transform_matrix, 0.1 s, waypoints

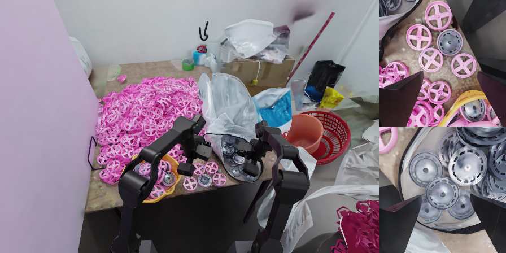R 383 -260 49, 7 15 -99, 92 -38 1, 68. L 334 -2 123, -1 -21 -98, -95 31 -5, 74. Camera -124 31 836, 69 -1 -72, 0 -100 2
right matrix: 0.376 0.924 0.073 0.383 0.912 -0.383 0.149 -0.260 0.165 0.010 -0.986 0.049; gripper: 0.068
left matrix: -0.310 -0.951 -0.014 0.334 -0.929 0.306 -0.209 -0.002 0.203 -0.052 -0.978 0.123; gripper: 0.074

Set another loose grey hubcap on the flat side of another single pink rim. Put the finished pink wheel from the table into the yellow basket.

right matrix: 0.373 0.925 0.074 0.382 0.914 -0.380 0.142 -0.261 0.160 0.015 -0.987 0.048
left matrix: -0.373 -0.921 -0.114 0.316 -0.884 0.389 -0.260 -0.054 0.284 0.004 -0.959 0.068; gripper: 0.076
